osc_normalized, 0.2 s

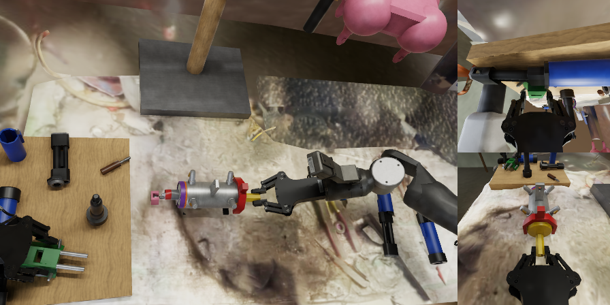R 392 -98 23, 3 88 -48, 100 -2 3, 17. L 289 292 55, -12 -60 -79, 98 -19 0, 42. Camera 154 193 707, 43 -30 -85, -11 -95 28

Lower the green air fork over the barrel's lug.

[0.000, 0.000, 0.000, 0.000, 0.000, 0.000, 1.00, 0.000, 0.001, 0.002, 0.000, 0.000, 0.000, -0.18]
